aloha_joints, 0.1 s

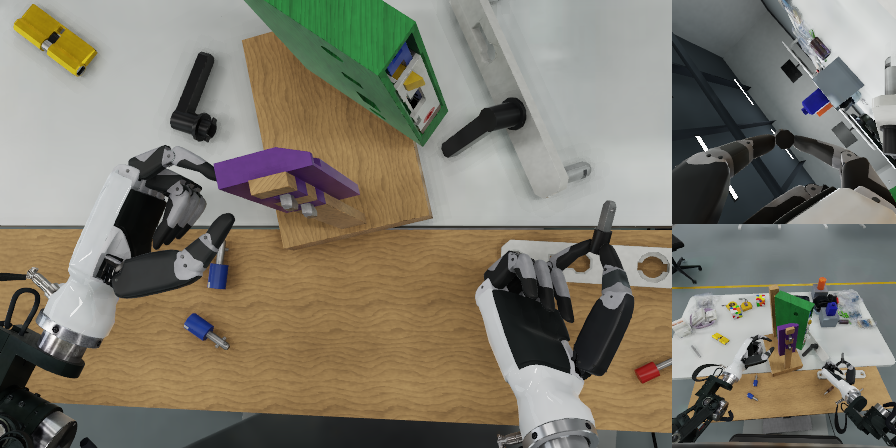R joints -12 -15 57 109 78 -3 27, 366 -226 131, 92 -40 -5, 23 63 -74, 13, tips -3 119 202, -4 153 207, -13 120 143, -34 125 144, -52 130 146. L joints 4 16 -52 -105 71 19 -3, 364 63 253, 32 -94 13, 95 32 -1, 26, tips 11 112 206, 12 159 211, 20 119 144, 41 125 145, 59 131 146. Camera 317 -162 859, 6 22 -97, 12 -97 -21
[0.069, 0.277, -0.914, -1.828, 1.241, 0.335, -0.057, 0.25, 0.011, 0.112, 0.206, 0.012, 0.159, 0.211, 0.020, 0.119, 0.144, 0.041, 0.125, 0.145, 0.059, 0.131, 0.146, -0.205, -0.253, 0.997, 1.894, 1.365, -0.060, 0.468, 0.13, -0.003, 0.119, 0.202, -0.004, 0.153, 0.207, -0.013, 0.120, 0.143, -0.034, 0.125, 0.144, -0.052, 0.130, 0.146]

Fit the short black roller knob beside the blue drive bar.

[0.069, 0.277, -0.914, -1.828, 1.241, 0.335, -0.057, 0.31, 0.011, 0.113, 0.206, 0.012, 0.159, 0.211, 0.020, 0.119, 0.144, 0.041, 0.125, 0.145, 0.059, 0.131, 0.146, -0.164, -0.229, 0.925, 1.894, 1.193, -0.038, 0.556, 0.00, -0.003, 0.119, 0.202, -0.004, 0.154, 0.207, -0.013, 0.120, 0.143, -0.034, 0.125, 0.144, -0.052, 0.130, 0.146]
